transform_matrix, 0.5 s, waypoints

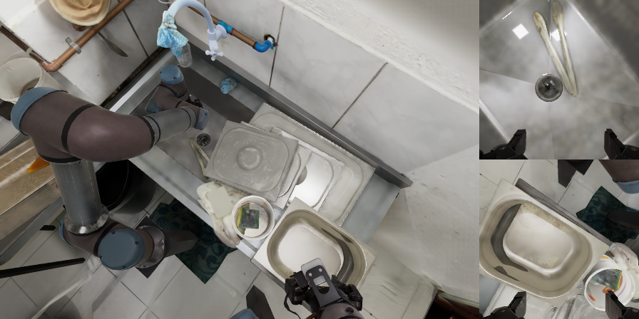R 279 -166 343, 23 15 -96, -54 84 0, 88. L 528 558 -60, -1 -1 -100, -77 64 0, 88. Camera 251 37 998, 23 18 -96, 61 -79 0
right matrix: -0.809 -0.541 0.232 0.279 -0.519 0.841 0.151 -0.166 -0.277 0.001 -0.961 0.343; gripper: 0.088
left matrix: -0.638 -0.770 -0.010 0.528 -0.770 0.638 -0.013 0.558 0.016 -0.001 -1.000 -0.060; gripper: 0.088

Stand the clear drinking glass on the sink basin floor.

right matrix: -0.809 -0.541 0.231 0.279 -0.520 0.841 0.150 -0.166 -0.276 0.001 -0.961 0.343
left matrix: -0.651 -0.759 0.006 0.531 -0.759 0.651 0.001 0.560 -0.005 -0.004 -1.000 -0.053
